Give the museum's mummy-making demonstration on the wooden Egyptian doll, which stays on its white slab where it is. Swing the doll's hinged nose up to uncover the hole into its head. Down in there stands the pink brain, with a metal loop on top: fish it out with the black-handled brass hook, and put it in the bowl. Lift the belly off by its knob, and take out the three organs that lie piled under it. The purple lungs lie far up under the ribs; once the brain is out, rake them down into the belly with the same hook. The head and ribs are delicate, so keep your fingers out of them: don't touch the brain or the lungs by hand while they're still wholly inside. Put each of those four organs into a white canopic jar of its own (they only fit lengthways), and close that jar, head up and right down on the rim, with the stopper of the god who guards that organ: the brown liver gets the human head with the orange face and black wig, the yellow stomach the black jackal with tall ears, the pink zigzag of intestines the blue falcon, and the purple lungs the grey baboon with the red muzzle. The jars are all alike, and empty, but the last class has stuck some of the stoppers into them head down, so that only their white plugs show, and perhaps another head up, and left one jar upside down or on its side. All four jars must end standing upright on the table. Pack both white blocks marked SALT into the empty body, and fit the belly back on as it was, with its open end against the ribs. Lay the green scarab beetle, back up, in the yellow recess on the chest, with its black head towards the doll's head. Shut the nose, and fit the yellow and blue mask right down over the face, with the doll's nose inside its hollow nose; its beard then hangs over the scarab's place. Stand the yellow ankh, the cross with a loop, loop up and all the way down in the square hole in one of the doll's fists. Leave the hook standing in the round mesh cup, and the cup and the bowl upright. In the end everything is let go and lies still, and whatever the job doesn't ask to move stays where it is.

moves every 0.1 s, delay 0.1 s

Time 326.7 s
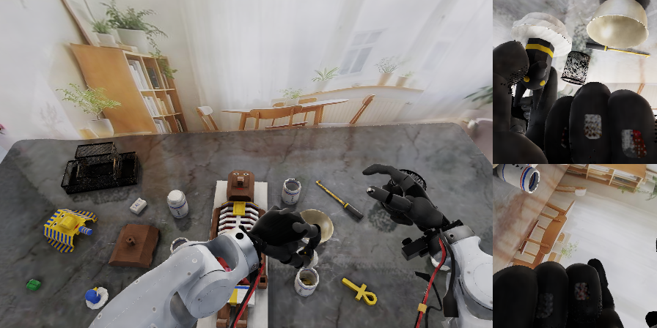C549 R563621338407483533474467409058e579615211 L532639311572561467543498590018e423618237

L506508492502502505490
L503509496501501503490
L502510497
L501510498500501502490
L501509498
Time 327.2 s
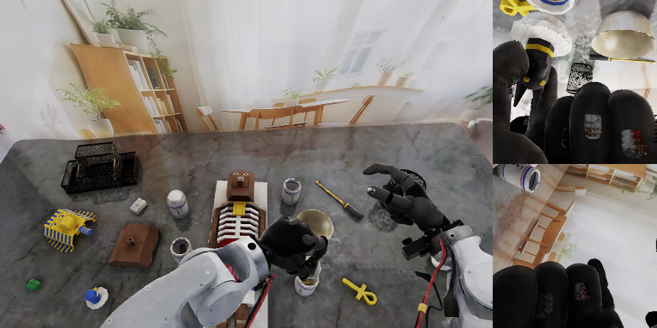C549 R564621338407483533474468409058e579615211 L535645308565568467547498588018e424619238

L501508498500501502490
L501509498
L501508498
L501506498
L500503499
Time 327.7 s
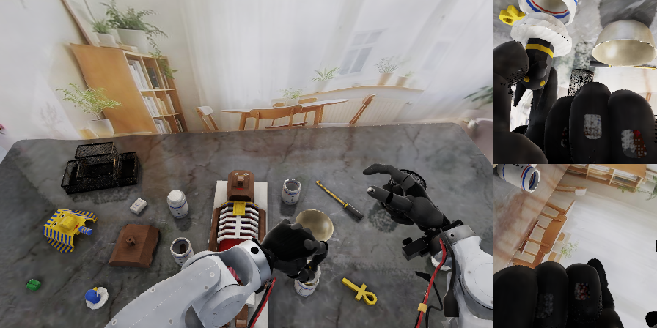C549 R564621338407483533474468409058e579615211 L535648307563570467548499588018e425619238

L500502499
L500502499
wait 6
L501503500
L502506500
L501505500
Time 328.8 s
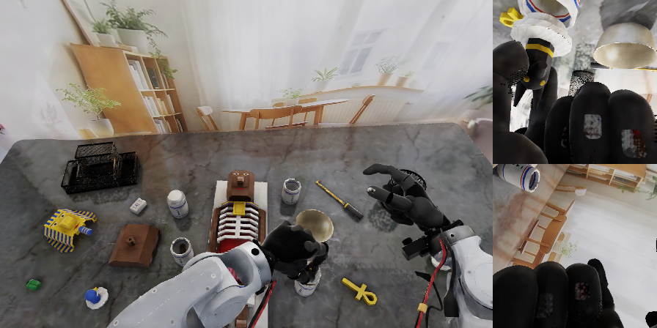C549 R564621338407483533474468409058e579615211 L536649307563570466548499588018e425619238

L500505499501500501490
L500506500
L500507500
L500507500
L500507500
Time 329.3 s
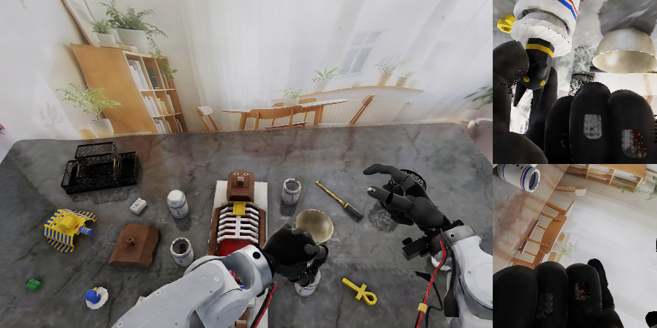C549 R564621338407483533474468409058e579615211 L536652307563571467548499588018e426619238

L500506500
L500503500
hold
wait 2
L500500500500500500522
L500500500500500500522
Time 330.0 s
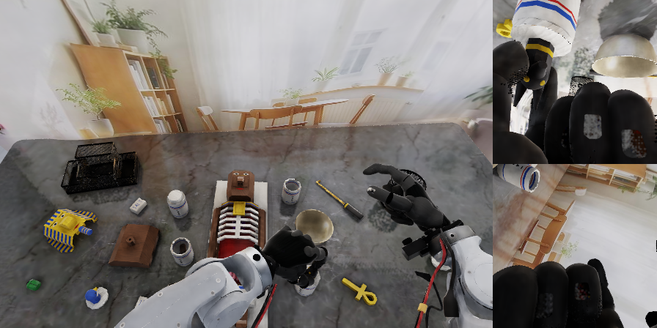C549 R564621338407483533474468409058e579615211 L536654307563571467548499588018e426619238

L500500500500500500516
hold
hold
hold
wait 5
R491504496502496493460 L496491502
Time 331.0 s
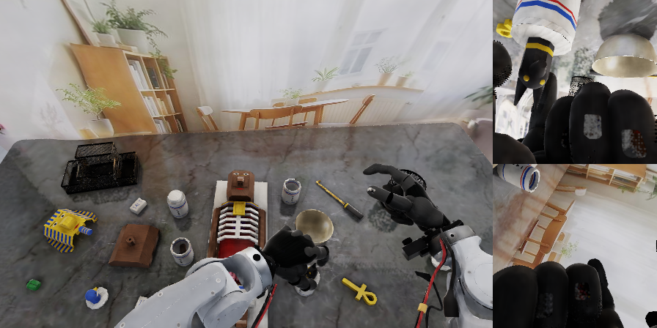C549 R564621338407483533474468409058e580615211 L536654307563571467548499588034e426619238

R481507493504493486460 L493481504
R476509491505491484475 L483477508502499500500
R475509490506490485492 L475479510503498501500
R478508491505492487500 L468486510504496502500
R481507493504494489500 L465491509505496503500
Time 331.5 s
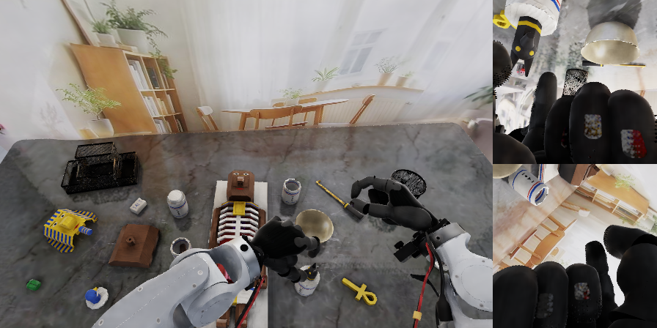C549 R556624335402502521479480404007e582614211 L530647309562572468547498588034e422618237

R483506493503494490500 L463495509505496503500
R483506493503494490500 L463494510505496503500
R483505494504494489500 L463495509505495503500
R483505494504494490500 L463495509506495503500
R489502496502496494500 L476497506504497502500
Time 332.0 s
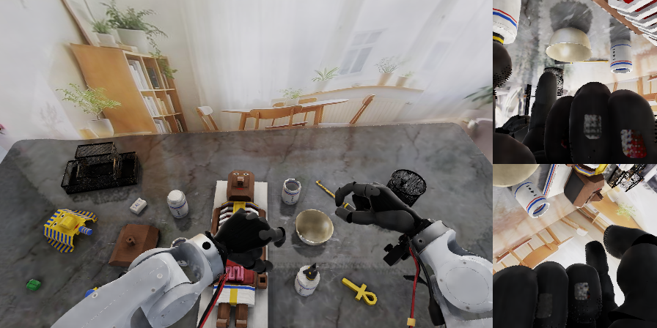C549 R547628331403522511487491401007e584613211 L511644313560577480540492591034e409614232

R489503496502496494500 L476496507503497502500
R486505494503495491500 L470495508504497502500
R483504493504494490500 L463495510505496503500
R488502496503496494500 L476497506504497502500
R488503496502496494500 L476497505504497502500
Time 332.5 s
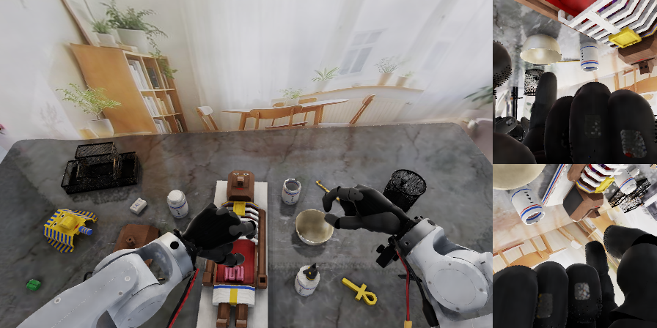C549 R541630329406535505494497400007e586612211 L497643316558581489536487592034e401609228

R486505495503495491500 L469496507504496502500
R483504494504493490500 L462495510505495503500
R488501496502495494500 L476496506503497502500
R488501496502496494500 L476497505503497502500
R486504495503495491500 L470496507505497502500
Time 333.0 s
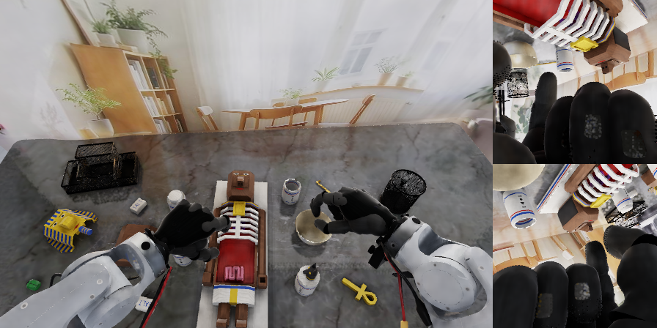C549 R536632327412548499502501400007e587612212 L484641319555583497531482593034e394604224

R483505493504494490500 L462496510505496504500
R488502496503496494500 L475497506503497503500
R488502496503496494500 L476496506504497502500
R486504495504495491500 L470495507505496502500
R482503494504494491500 L462496510505495503500
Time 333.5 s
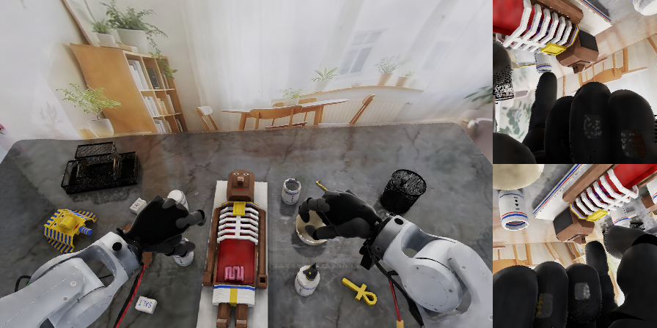C549 R530635325421561495510506401007e588611213 L470639322552585507527476593034e388598221

R488501496502496494500 L475498506503497502500e489486498
R488502496502496494500 L475499506503497503500e489485499
R486504495503495491500 L469498507504497503500
R482504493504494490500 L462497509504495503500
R488502495503496494500 L474498506503496502500
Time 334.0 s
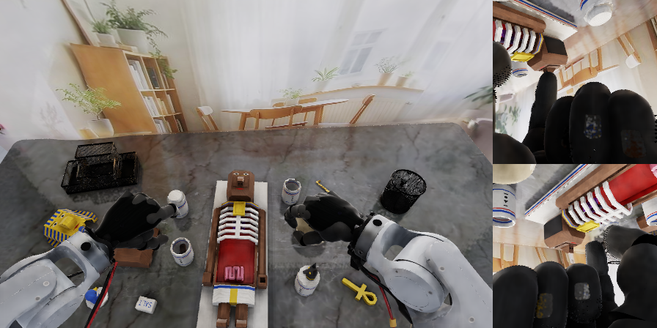C549 R524637323430571493518508402006e589611215 L457638325548586515523471593034e383591219

R488502495502496494500 L475498506503497503500
R486505495503495491500 L469497507504497503500
R482504494504493490500 L461496510505495503500
R488502495502495494500 L474498506503497502500
R488501496502496494500 L474499506503497503500
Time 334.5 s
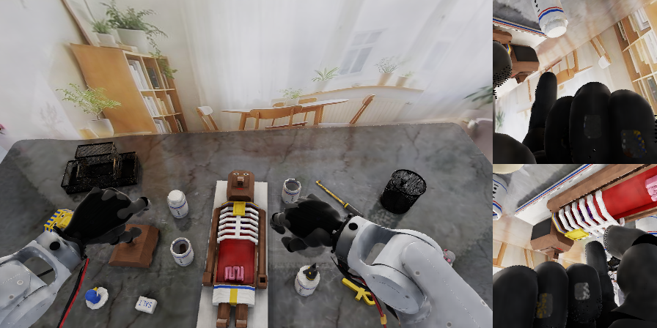C549 R518639320443582491529510405006e589612217 L441636329543587524518465592034e379584217

R486504495503495491500 L469497508504496503500
R481504493504494491500 L462497509505495503500
R487501495503496495500 L475497506503497502500
R483503494503494492500 L489500503
R478506493505492486500 L497499501
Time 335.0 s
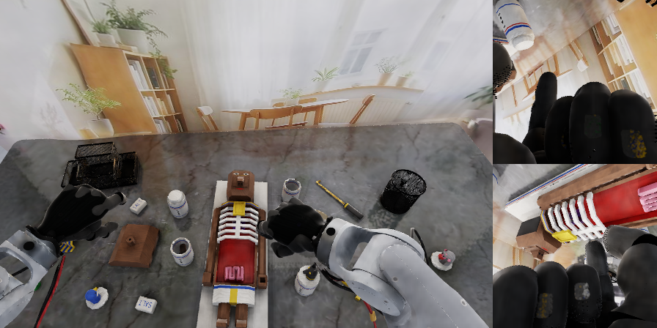C549 R512642318456589491537509408006e588612221 L428635332539587531515460591034e377580216

R471505490506490485500 L498499501
R470505489506490486500
R480502493503494492500
R482502493502494493500
R484503494504494491500
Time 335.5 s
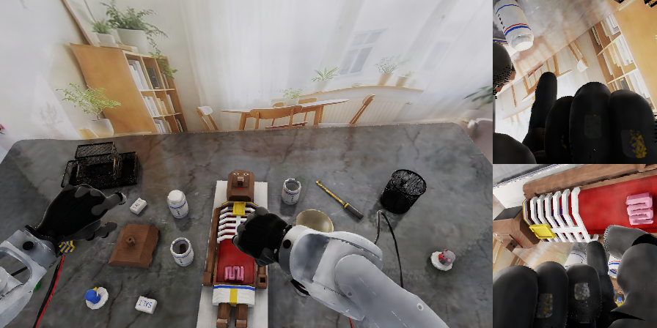C549 R503645314479598494551506414006e585614227 L428635332538587531515461591034e377580216

R481503493504494492500
R487502495502496496500
R489502496501497496500
R491502497501497495500
R489501497502497496500
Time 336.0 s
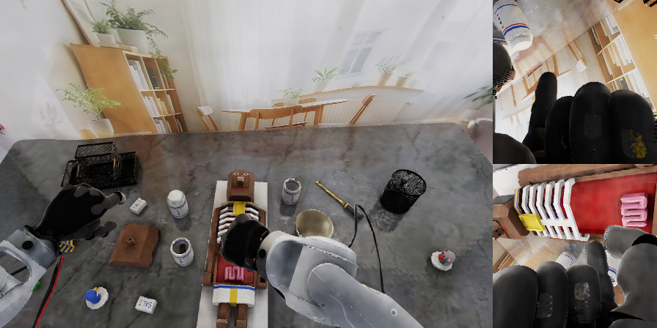C549 R497647312491600498557503418006e582615231 L428635332538587532515460591034e377580216

R491501498502497496500
R490502496501497496500
R491502497502497496500
R491501497502497496500
R494501498
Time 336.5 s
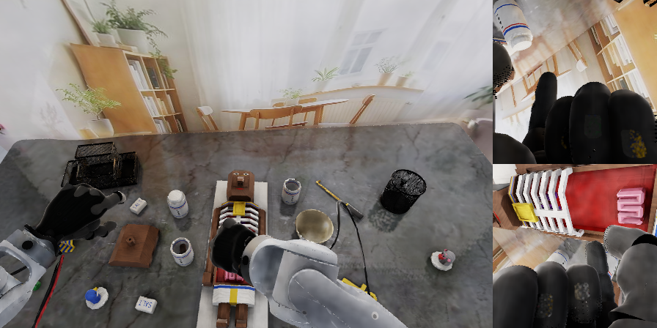C549 R494648311499600501561501421006e579616233 L428635332538587532515460591034e377580216

R496499499
hold
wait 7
R500512499500499500500
R500524499499498500500
R502522498
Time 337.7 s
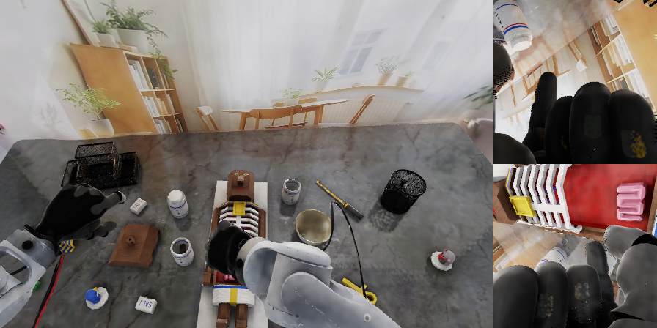C549 R492650310500600502563501422006e578616234 L428635332538587532515460591034e377580216

R503520498499499499500
R501519499500498500500
R502522498
R502514499
R502512498
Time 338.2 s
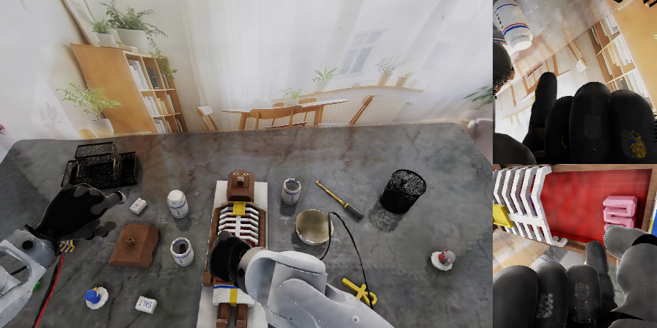C549 R492659310500600501565501424006e579616234 L428635332538587532515460591035e377580216

R502511499500499500500
R502512498
R502510499
R501507499
R502508499
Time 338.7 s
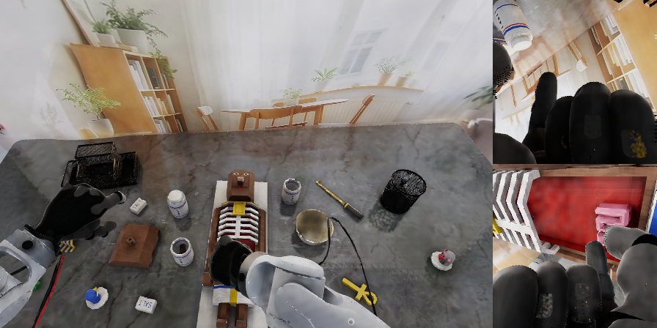C549 R492663310500600501566501425006e580616233 L428635332538587532515460591035e377580216

R501509499
R502509499
R501506499
R501503499
R501502499
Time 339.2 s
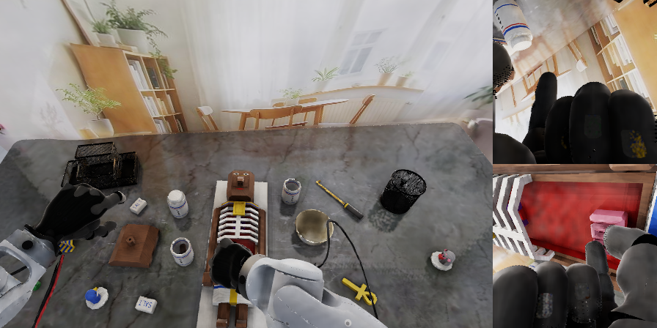C549 R493666310500600501566500425006e580616233 L428635332538587532515460591035e377580216

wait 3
R501503500
R501502500
R501502500
hold
R501504500
R501504500
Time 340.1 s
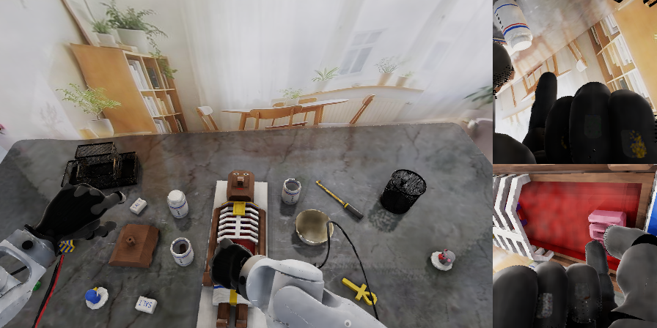C549 R492666310500600501566501425006e580616233 L428635332538587532515460591035e377580216

R501503499
R502502499
R502502503499493499500
R502501506499487499500
R503501509500486499500
R503501510500488499500
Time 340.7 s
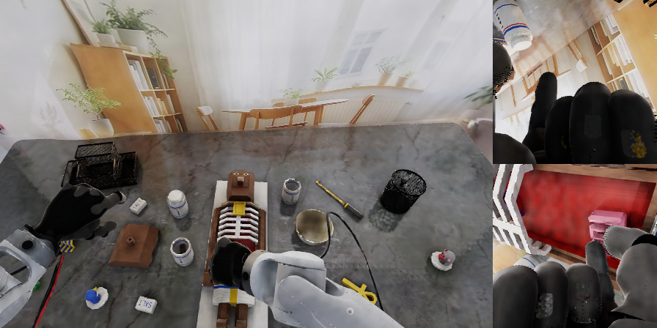C549 R492666311499600500574501433006e581615237 L428635332538587532515460591035e377580216

R503501509500491499500
R503502509500491499500
R502502508500489499500
R502502508500491499500
R503502505500496499500
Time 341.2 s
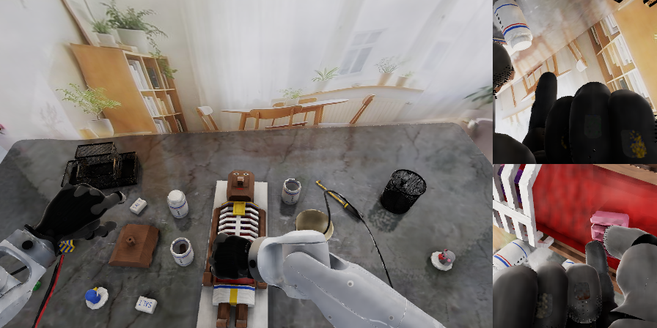C549 R492666314499600500586501449006e583612245 L428635332538587532515460591035e377580216

R503502503
R503502501
R503502501
R500500500
hold
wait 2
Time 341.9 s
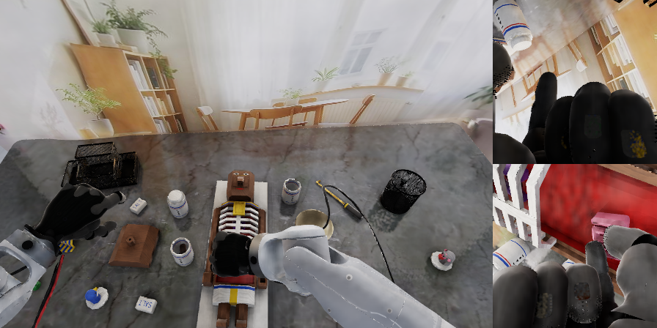C549 R492666315500600500587500451006e584611246 L428635332538587532515460591035e377580216

hold
hold
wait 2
R500494500
R500487500
R500484501499502503535
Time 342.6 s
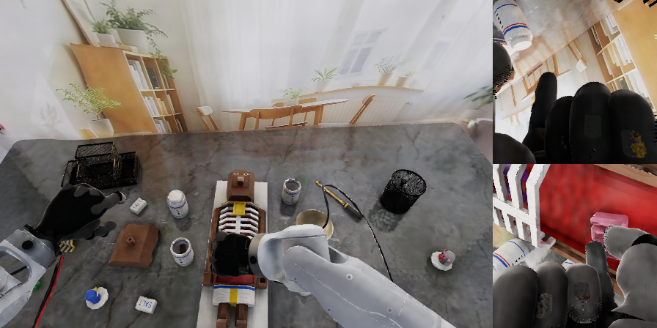C549 R492665314501600500587499451006e584611246 L428635332538587532515460591035e377580216

R502485503498505505535
R504492503496511506518
R505495503495514508500
R504497501493515509500
R504497502493516510500
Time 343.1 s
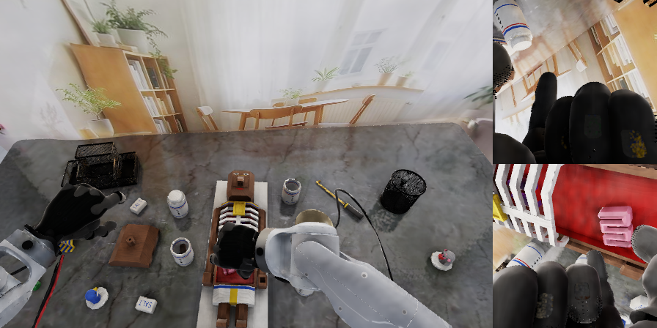C549 R493661316491599493578503438038e584612242 L428635332538587532515460591035e377580216

R504497503493517510500
R504498502493516510500
R504498502493516510500
R504498502493516509500
R504498502493516509500
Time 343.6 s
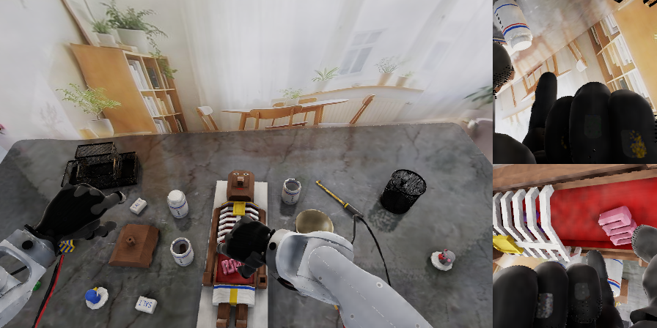C549 R495660317473595487559505419038e582615234 L428635332538587532515460591035e377580216

R504497502493516510500
R504497502493517510500
R504497502493517510500
R502498501495510506500
R501499500499503502500
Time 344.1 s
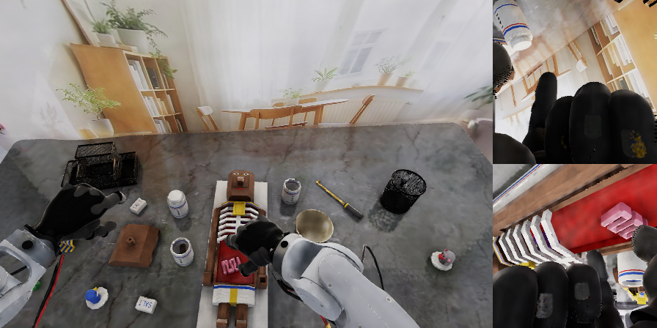C549 R498660318454587485531500405038e578617225 L428635332538587532515460591035e377580216

R500498501
R500498502
R501498502
R501498502
R501498502
R501498502
R501498502
hold
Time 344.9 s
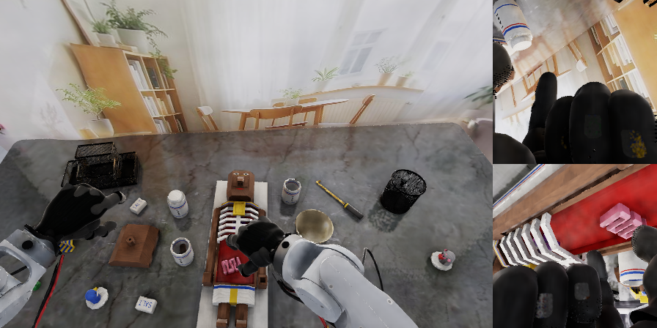C549 R498659318452587485530500405038e578617224 L428635332538587532515460591035e377580216

hold
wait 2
R497507499
R495513498
R493515496
R493512496
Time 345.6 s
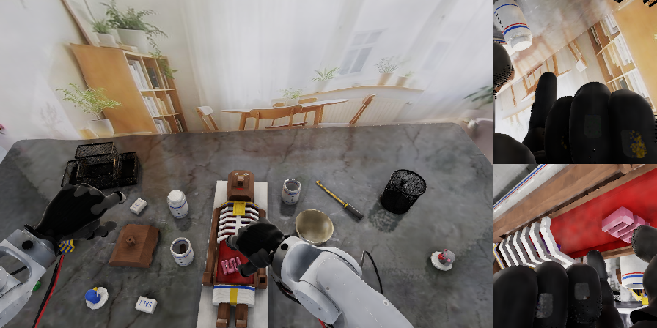C549 R497662318452587486530501405038e577617224 L428635332538587532515460591035e377580216

R495509497
R496508498
R496508498
R496508498
R496507498
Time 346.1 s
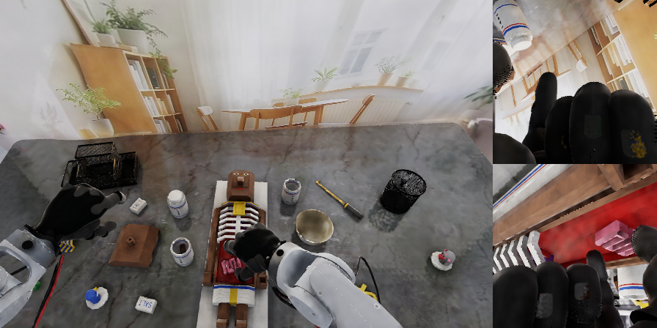C549 R496666317452587486530501405038e576618224 L428635332538587532515460591035e377580216

R496506499
R497503499
R498501500
hold
hold
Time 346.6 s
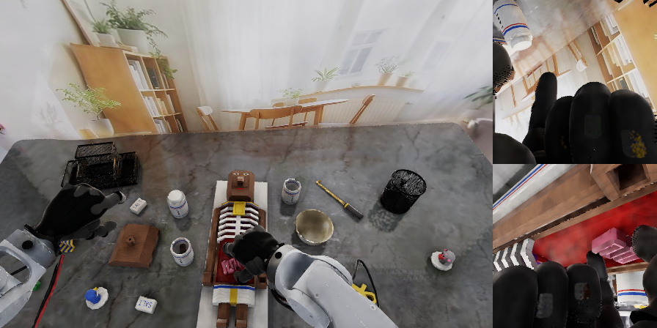C549 R495668317452587486530501405038e576618224 L428635332538587532515460591035e377580216

R498500500
R498500500
hold
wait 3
R500500500500499500467
R500500500500500500467
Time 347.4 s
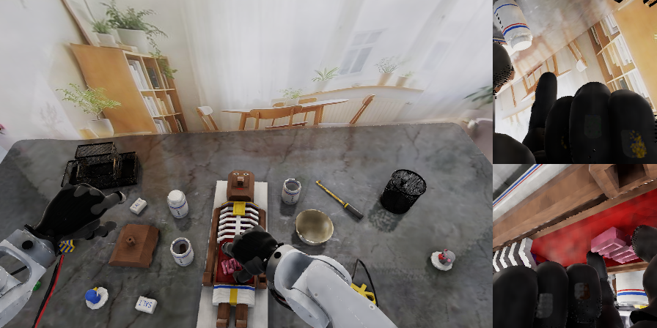C549 R495668317452587486530501405033e576618224 L428635332538587532515460591035e377580216

R500500500500500500483
R500500499500500500483
R500500499500500500483
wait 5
R500493500
R500485500
R501481500
R502481501
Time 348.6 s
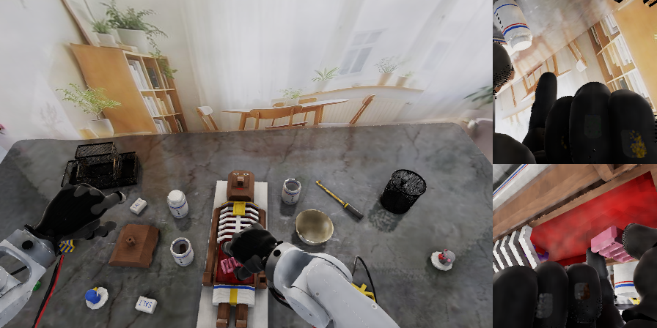C549 R494664316452587486530501405027e576618224 L428635332538587532515460591035e377580216

R502489501
R502496501
hold
hold
hold
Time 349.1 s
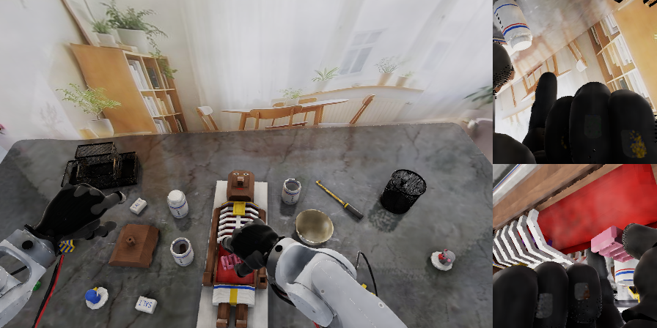C549 R494660317452587486530501405027e576618224 L428635332538587532515460591035e377580216

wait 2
R500498500
R500496500
R500495501
R501494502501500499490
R504488507503499494490
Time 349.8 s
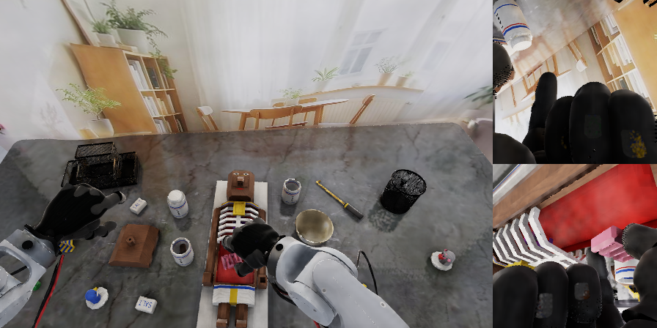C549 R495659317452587486530501405027e577618225 L428635332538587532515460591035e377580216

R508482512505498490490
R510474517507497487490
R512471520508497484490
R512473524509497483490
R513477525509496483490
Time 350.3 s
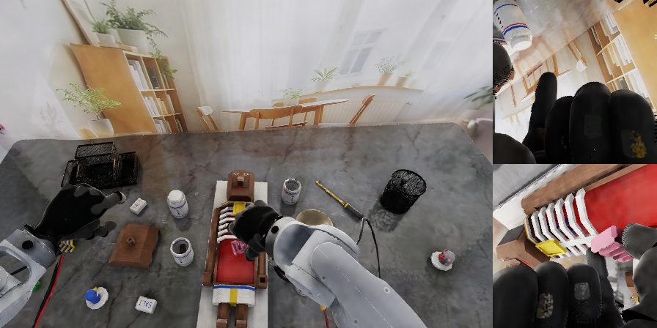C549 R501650323473596493533502406027e578617232 L428635332538587532515460591035e377580216

R516486527509496483490
R518492529509496483490
R520498529508497482490
R521499530508497482490
R520499530508497482490
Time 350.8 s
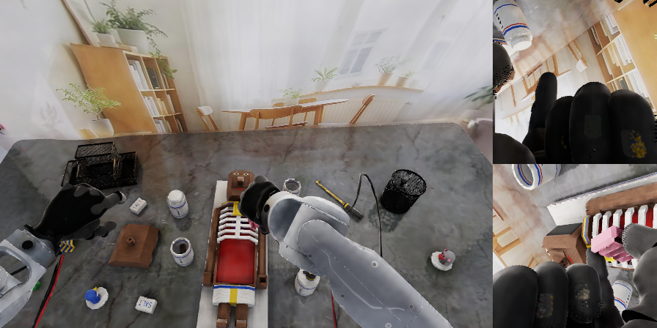C549 R509645335501600505539504408027e579614244 L428635332538587532515460591035e377580216

R521499530508497482490
R520499530508497483490
R521499530508497483490
R520500530508497482490
R520500530507497482490
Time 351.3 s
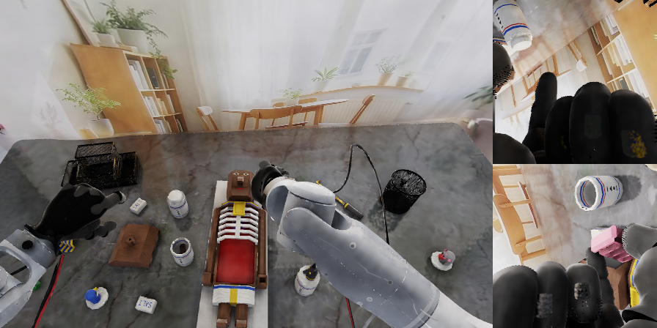C549 R521645352534592522546504411027e580609254 L428635332538587532515460591035e377580216

R520500529507496482490
R519499527507497484490
R512500518505498490490
R509501515504498491490
R510502514504498491490
